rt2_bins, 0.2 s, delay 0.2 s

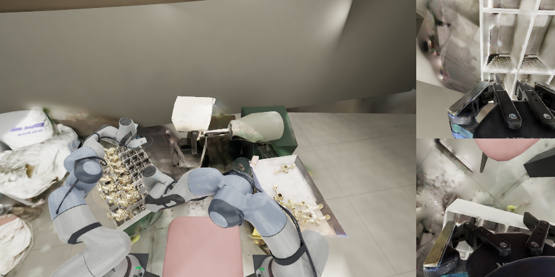R 350 263 545, -6 3 -100, -81 59 7, 88. L 787 541 543, 19 20 -96, -64 77 3, 24. Camera -77 -28 1672, 64 0 -77, 1 -100 1

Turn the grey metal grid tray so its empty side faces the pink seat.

0 126 129 129 128 128 128 0 129 126 128 127 128 127 188
